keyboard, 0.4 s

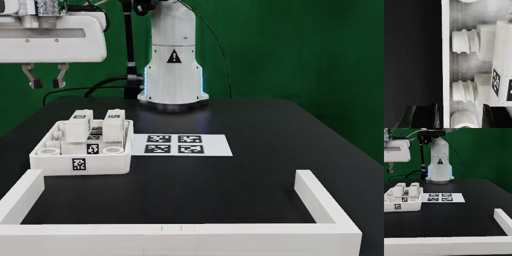R -243 116 665, 2 100 -1, 99 -2 11, 21. Camera 239, 1 28 96, 100 -2 0

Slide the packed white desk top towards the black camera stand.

-
